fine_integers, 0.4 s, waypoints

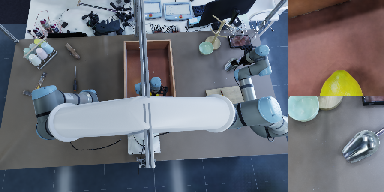R 490 -787 241, 17 5 -99, -3 -100 -5, 88. L 342 -115 49, 1 0 -100, -95 30 0, 86. Camera -170 -5 1633, 31 -1 -95, -6 -100 0
49016,-78743,24136,-30806,560,-2564,8753,34222,-11479,4878,-18504,25331,-40,8617

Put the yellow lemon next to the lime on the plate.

49018,-78744,24139,-30807,559,-2565,8760,34222,-11478,4452,-18513,25318,-22,4436
